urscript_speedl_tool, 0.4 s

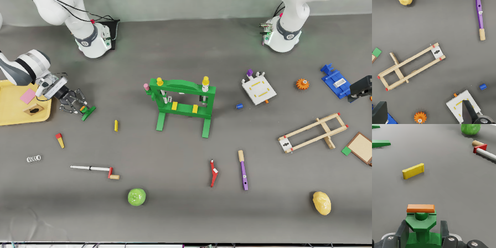R -556 1023 424, 69 49 -53, -61 0 -79, 38. L 476 587 261, -4 100 1, -100 -4 9, 85. Camera 1061, -4 95 32, 100 4 0

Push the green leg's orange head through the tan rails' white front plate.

speedl(in_tool([0.000, -0.001, 0.000, 0.00, 0.00, -0.01]), a=5) # right
rq_move(255) # right
speedl(in_tool([0.000, 0.000, 0.000, 0.00, 0.00, 0.00]), a=5) # left
rq_move(1) # left
